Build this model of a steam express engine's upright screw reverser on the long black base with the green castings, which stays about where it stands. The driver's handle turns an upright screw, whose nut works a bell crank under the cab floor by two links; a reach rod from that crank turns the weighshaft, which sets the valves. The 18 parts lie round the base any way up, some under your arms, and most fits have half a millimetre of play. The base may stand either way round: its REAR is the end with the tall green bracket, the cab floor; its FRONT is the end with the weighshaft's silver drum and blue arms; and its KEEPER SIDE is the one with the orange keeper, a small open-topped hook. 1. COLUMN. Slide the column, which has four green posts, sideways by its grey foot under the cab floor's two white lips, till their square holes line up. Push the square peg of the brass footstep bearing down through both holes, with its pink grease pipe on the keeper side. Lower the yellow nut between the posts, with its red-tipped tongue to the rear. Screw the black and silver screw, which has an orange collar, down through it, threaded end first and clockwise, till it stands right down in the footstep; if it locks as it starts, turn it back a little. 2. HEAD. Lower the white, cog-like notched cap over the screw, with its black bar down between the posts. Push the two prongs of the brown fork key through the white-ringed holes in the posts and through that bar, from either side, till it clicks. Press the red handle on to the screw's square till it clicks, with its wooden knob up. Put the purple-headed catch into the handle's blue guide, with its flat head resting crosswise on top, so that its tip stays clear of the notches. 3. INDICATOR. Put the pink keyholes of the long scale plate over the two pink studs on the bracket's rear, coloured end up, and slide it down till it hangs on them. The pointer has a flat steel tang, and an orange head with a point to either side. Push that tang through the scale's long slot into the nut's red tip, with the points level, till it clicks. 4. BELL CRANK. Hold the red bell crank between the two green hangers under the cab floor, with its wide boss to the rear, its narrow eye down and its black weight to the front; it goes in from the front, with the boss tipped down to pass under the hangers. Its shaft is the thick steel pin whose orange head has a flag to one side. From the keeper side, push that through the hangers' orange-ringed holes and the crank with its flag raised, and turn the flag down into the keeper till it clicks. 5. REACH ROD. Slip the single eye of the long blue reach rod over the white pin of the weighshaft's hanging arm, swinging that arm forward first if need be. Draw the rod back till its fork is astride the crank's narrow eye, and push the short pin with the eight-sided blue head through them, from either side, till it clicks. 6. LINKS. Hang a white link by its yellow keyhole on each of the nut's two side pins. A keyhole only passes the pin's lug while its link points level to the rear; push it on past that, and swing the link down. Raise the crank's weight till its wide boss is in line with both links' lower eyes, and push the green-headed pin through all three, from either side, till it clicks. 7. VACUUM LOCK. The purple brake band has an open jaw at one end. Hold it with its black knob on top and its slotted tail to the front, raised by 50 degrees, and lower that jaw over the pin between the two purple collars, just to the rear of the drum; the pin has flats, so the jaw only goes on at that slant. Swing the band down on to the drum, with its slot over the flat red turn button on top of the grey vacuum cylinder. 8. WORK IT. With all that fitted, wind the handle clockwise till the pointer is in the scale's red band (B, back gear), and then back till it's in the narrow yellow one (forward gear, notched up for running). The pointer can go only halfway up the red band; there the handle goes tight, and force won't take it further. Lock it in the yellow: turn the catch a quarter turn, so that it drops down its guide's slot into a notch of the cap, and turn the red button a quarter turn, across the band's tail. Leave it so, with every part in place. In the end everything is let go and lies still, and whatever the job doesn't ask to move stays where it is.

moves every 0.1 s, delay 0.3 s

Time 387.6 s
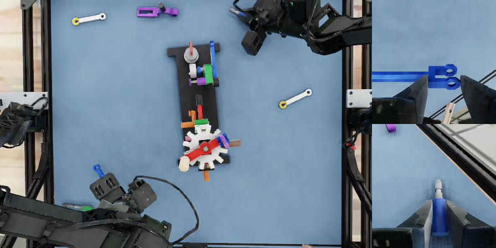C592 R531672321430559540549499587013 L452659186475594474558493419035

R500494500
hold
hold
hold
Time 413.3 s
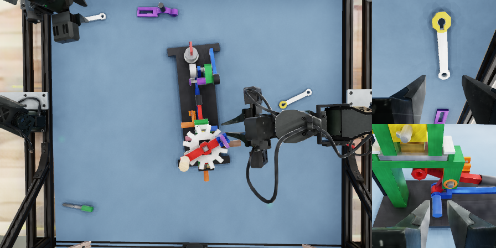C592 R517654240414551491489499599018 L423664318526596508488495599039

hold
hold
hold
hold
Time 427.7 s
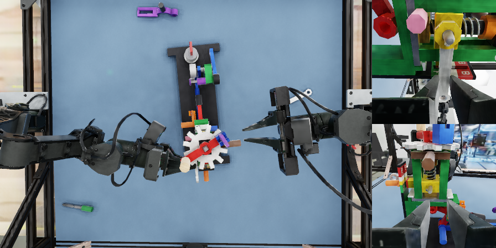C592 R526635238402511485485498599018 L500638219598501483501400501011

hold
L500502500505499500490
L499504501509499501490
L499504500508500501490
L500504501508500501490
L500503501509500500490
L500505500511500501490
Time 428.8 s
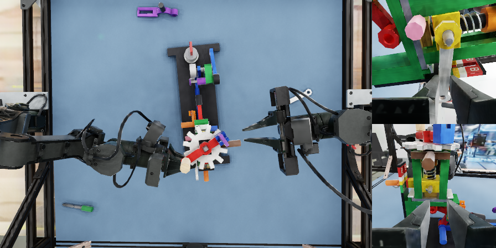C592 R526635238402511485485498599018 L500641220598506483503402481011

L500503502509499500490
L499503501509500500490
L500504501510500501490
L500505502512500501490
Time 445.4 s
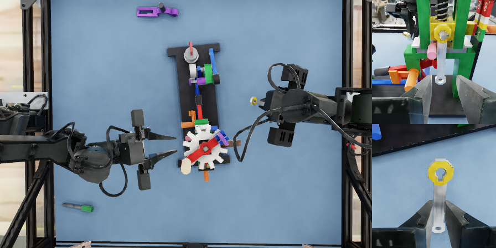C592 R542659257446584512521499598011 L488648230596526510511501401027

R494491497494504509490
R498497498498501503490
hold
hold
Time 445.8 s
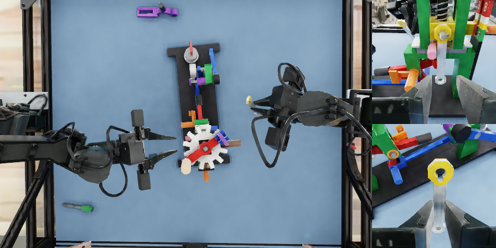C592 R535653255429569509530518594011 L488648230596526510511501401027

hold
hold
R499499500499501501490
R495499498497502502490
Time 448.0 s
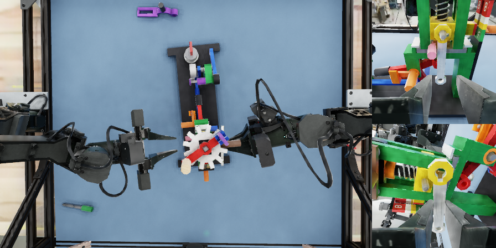C592 R515642229405518473512596524011 L488648230596526510511501401027

R503495492490497502490
R502498496494498501490
hold
hold
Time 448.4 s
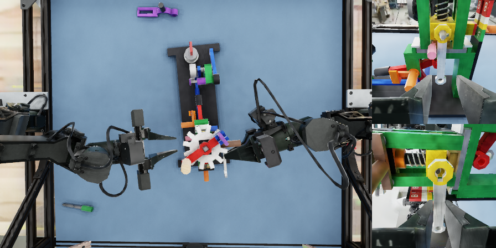C592 R516639225406508467506600506011 L488648230596526510511501401027

hold
hold
hold
hold
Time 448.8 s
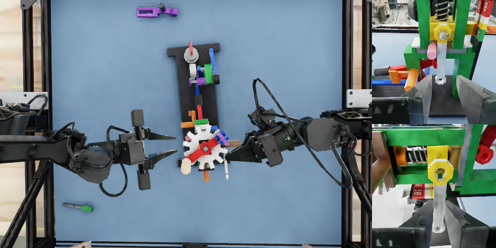C592 R517638224407505465505600501011 L488648230596526510511501401027

R498500500
R496501499
R493498499
R494499499
R495499500500500501490
R496500500
R496499500
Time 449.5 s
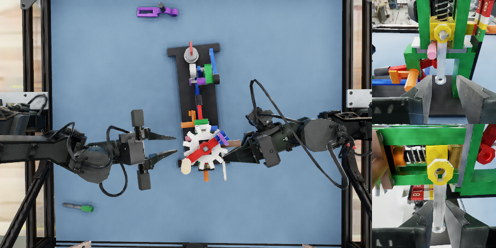C592 R516639223407505464505600501011 L488648230596526510511501401027

R496500500
R497499500500500501490
R497500500
R497499500
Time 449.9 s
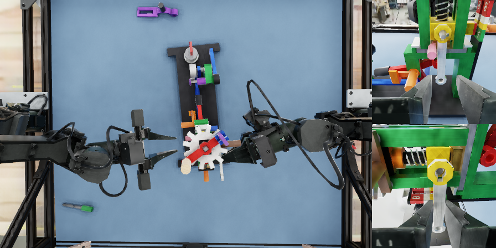C592 R514639223407505464505600501011 L488648230596526510511501401027

R497499500
R497499500500500501490
R497499499
R497498499
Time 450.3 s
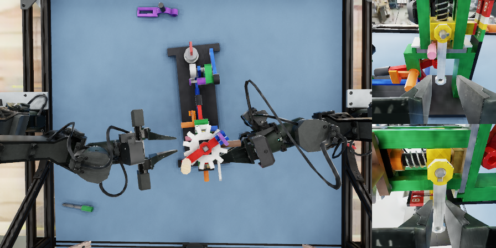C592 R513639223407504464504600501011 L488648230596526510511501401027

R497499500
R497500500
R497500500500500501490
R497500499
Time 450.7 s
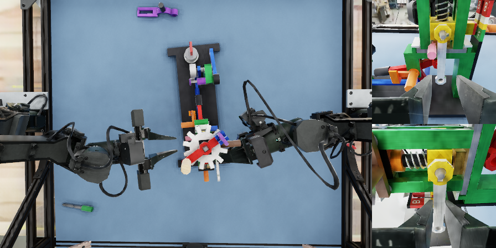C592 R512638223407504464504600501011 L488648230596526510511501401027

R497499500
hold
hold
hold
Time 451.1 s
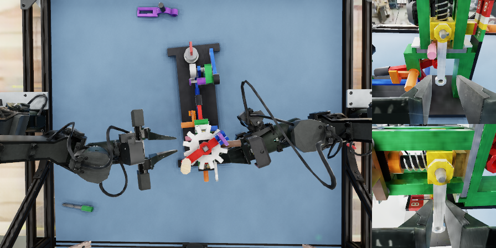C592 R511639223407503464503600501011 L488648230596526510511501401027

hold
R500501500503500501490
R500501501506500501490
R500502501507500501490
R500502500506500501490
R500502501506500501490
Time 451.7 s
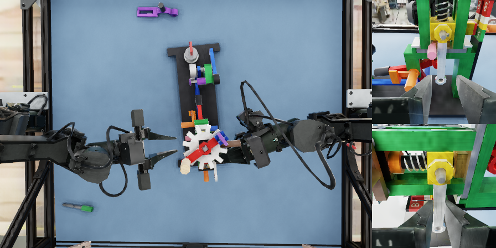C592 R510639223407503464503600503011 L488648230596526510511501401027

R500502500507500501490
R500502500508500501490
R500502500508501501490
R499502502508501501490
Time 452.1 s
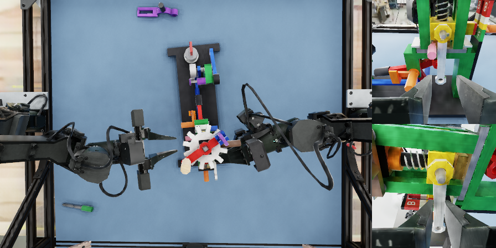C592 R510640223407505464501599512011 L488648230596526510511501401027

R500502501505500501490
R500501501505500501490
R500503501506500501490
R500503501508500501490
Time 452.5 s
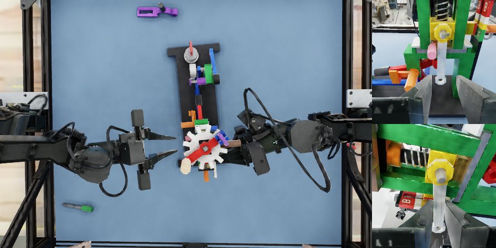C592 R510641223407508465500598522011 L488648230596526510511501401027

R500502500508500501490
R500502500508500501490
R500501501505501501490
R500501501505500501490
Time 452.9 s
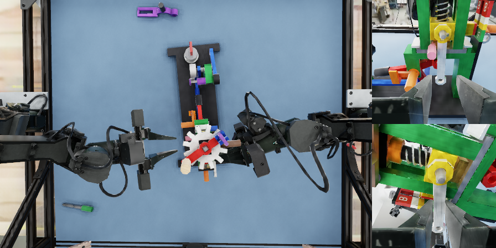C592 R510642223407509465498595530011 L488648230596526510511501401027

R500502501506500501490
R500502501508500501490
R500502501508500501490
R500503502508500501490
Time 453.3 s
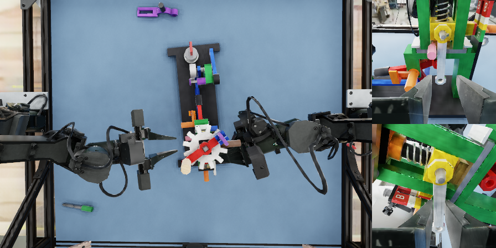C592 R510642224406510466497592538011 L488648230596526510511501401027

R500501501505500501490
R500501501505501500490
R500502501507500500490
R500502502508500501490
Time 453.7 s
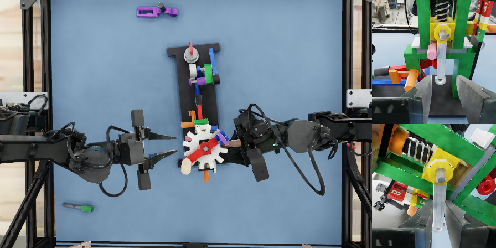C592 R510643224406512467495588548011 L488648230596526510511501401027

R500501502508500501490
R500503501508501500490
R500502501505500501490
R499500501505500501490
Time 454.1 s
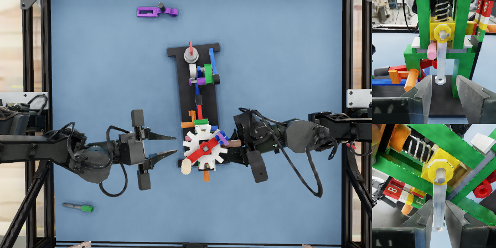C592 R510644224406515468494583555011 L488648230596526510511501401027

R500501502506500500490
R500501502508501501490
R500502501508500501490
R500501502508500501490
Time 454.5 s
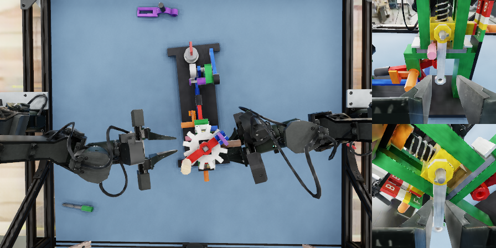C592 R510645225406516469493578562011 L488648230596526510511501401027

R500501501505500500490
R500501501505500500490
R500501502506501501490
R500501502508501501490
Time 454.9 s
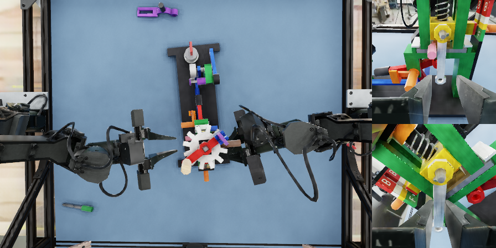C592 R510646226406518471492571570011 L488648230596526510511501401027

R500503502508500500490
R500502502508500501490
R499500502505501501490
R500500501506500501490
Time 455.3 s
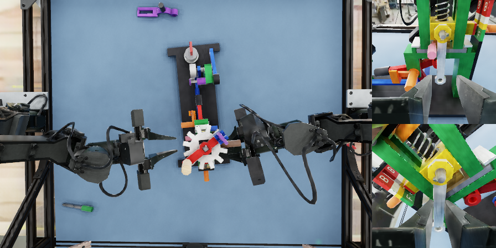C592 R510646226406520473492565576011 L488648230596526510511501401027

R500501502507500501490
R500502503508500500490
R500501502508500500490
R500501502508500501490
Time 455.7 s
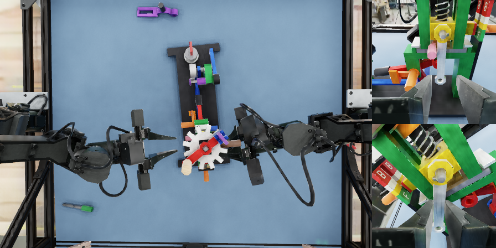C592 R510647227406521475492560580011 L488648230596526510511501401027

R500501502505501501490
R500501502505501500490
R500501502506500500490
R500501502508500501490
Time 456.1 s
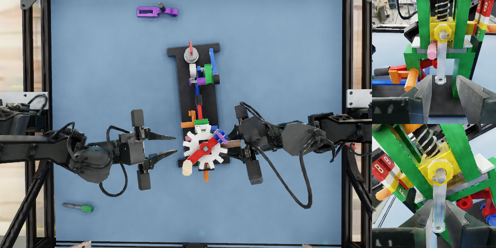C592 R510647228405523477491549587011 L488648230596526510511501401027

R500500502508500501490
R500501502508500500490
R500501502505500500490
R499500502505501501490
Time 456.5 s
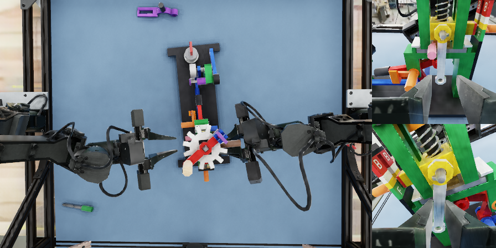C592 R510648229405524479490542590011 L488648230596526510511501401027

R500500502507501501490
R500501503508500501490
R500500503508500501490
R500501503508500500490
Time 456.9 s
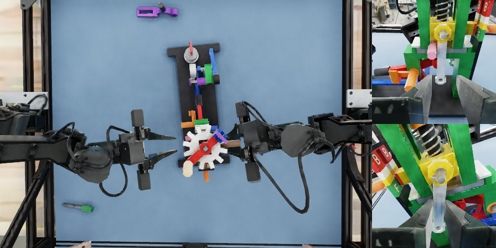C592 R510648229405525481490534594011 L488648230596526510511501401027

R500500502505500500490
R500500502505501501490
R500500502506501501490
R500501503508500500490
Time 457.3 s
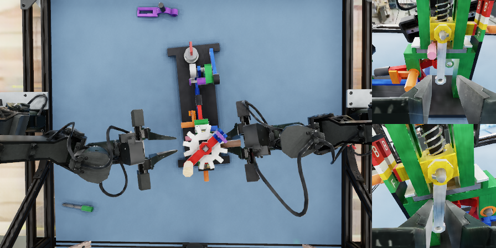C592 R510649230405526484490523597011 L488648230596526510511501401027

R500500503508500501490
R500500503508500501490
R500501501505500500490
R500500501506500500490
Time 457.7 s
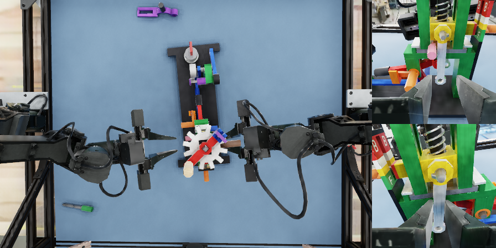C592 R510649231404526486490516598011 L488648230596526510511501401027

R500500502507500500490
R499499503508501501490
R499500502506501501490
R500499501
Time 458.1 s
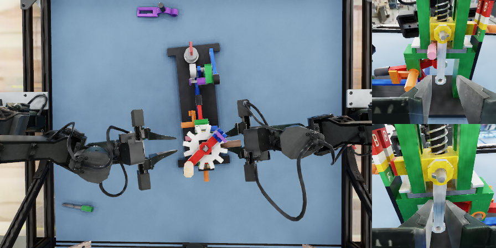C592 R510649232404526488489506599011 L488648230596526510511501401027

hold
hold
hold
hold
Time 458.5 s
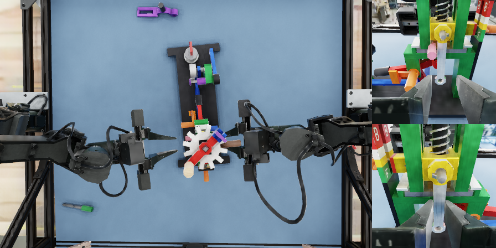C592 R509649233404526491490499600011 L488648230596526510511501401027

hold
R500500501500500500514
R500501500500499500506
hold
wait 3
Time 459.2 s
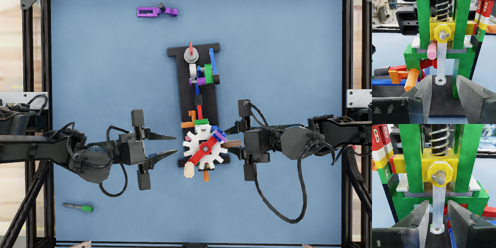C592 R509649233404526490489500599019 L488648230596526510511501401027

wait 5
R507498500
R522493501
R533492502
R529495502
R515498502
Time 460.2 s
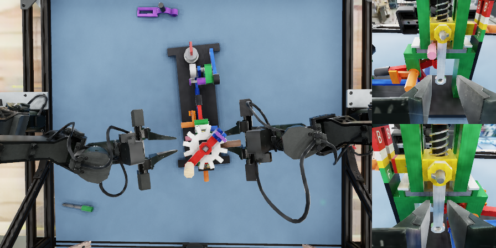C592 R512648233404526490489500599017 L488648230596526510511501401027

R504500500
hold
hold
hold
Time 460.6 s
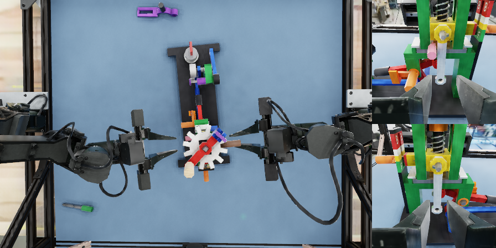C592 R520646234404526490489499599017 L488648230596526510511501401027

L500501498
L502502494500502502500
L504506488499504505500
L505510483499506507500
L505512476499507509500
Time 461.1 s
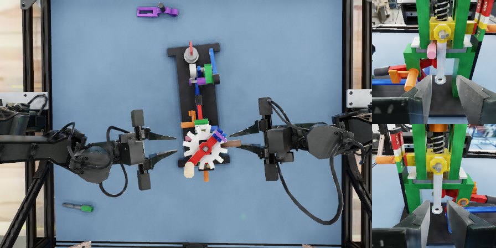C592 R520646234404526490489499599017 L488648230596526511511501401027

L504514472500508510500
L503517468499510512500
L500518465499511514500
L497519462499511516500
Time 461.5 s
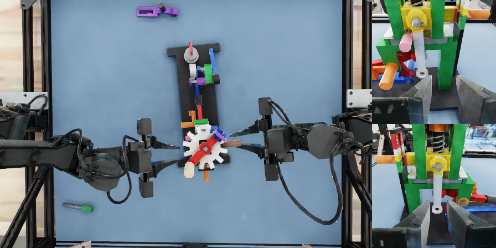C592 R520646234404526490489499599017 L490652223593537502502500400027

L494519462500511517500
L490518461499512518500
L485517462499511519500
L481515463500511520500
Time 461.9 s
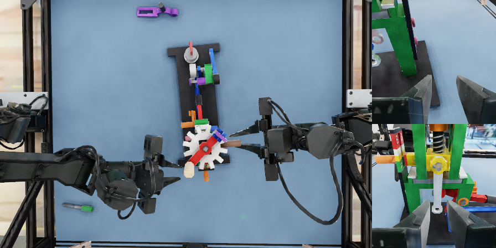C592 R520646234404526490489499599017 L490660209583554489488498401027

L478512464501510519500
L475511467501509519500
L472508470501509519500
L470505473501508519500
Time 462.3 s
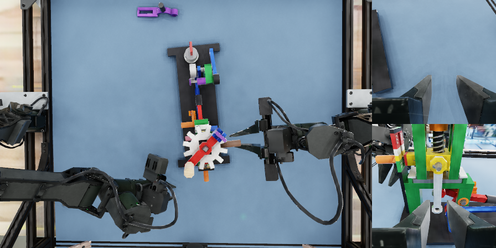C592 R520646234404526490489499599017 L484666193563574477474492404027

L470503476501507518500
L471501480502506517500
L472499482502505516500
L474497485502504514500
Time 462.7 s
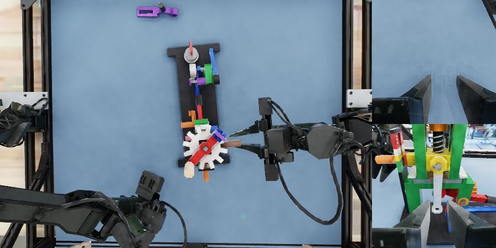C592 R520646234404526490489499599017 L473669182539588472466485407027

L477497489502503511500
L481497492501503509500
L487497494501502507500
L493498496501501504500
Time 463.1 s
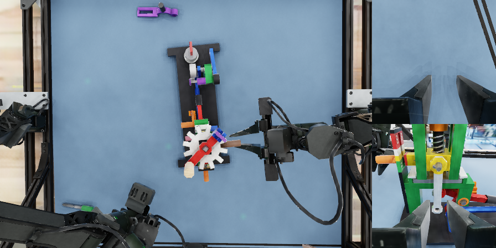C592 R520646234404526490489499599017 L462669175518594472464480409027

L497499498
hold
hold
hold
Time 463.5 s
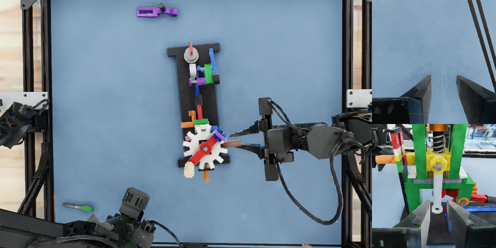C592 R520646234404526490489499599017 L458668173509596474463479410027

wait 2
L497501501500500502500
L490502501502499505500
L481504503505497511500
L472505504508496516500
L466502504510496519500
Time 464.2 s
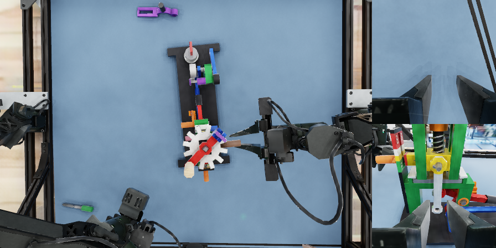C592 R520646234404526490489499599017 L457668173508596474464478409027

L463499507511495520500
L461496508513494520500
L462493508514494520500
L465491508514494519500
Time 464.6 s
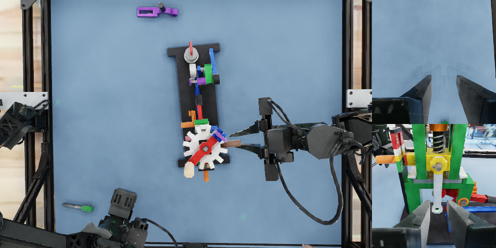C592 R520646234404526490489499599017 L447670174491598483472481406027

L471489507512495515500
L479491506510495511500
L488494504506497507500
L495498502503499503500
